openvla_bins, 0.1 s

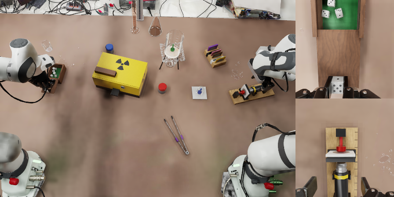R 568 -77 1230, -2 44 90, -25 -87 42, 73. L -538 -50 1261, -4 51 86, 99 11 -2, 20. Camera 1184, 2 -44 -90

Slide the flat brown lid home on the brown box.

128 128 128 128 128 128 212 128 128 128 128 128 128 0
